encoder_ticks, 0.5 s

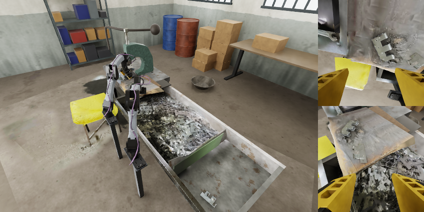R joints 58 129 111 -24 2 0, 334 265 256, 43 61 -67, 83 -55 2, 73. L joints 42 129 138 -90 1 31, 337 554 293, 12 8 -99, 20 -98 -5, 92. Camera -211 -860 1067, 44 65 -62, 83 -56 0
2702,3515,3306,1778,2069,2047,73,2531,3518,3614,1020,2063,2403,92

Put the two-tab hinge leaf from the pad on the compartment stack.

2749,3705,3556,1798,2072,2030,73,2526,3490,3603,1056,2048,2388,93
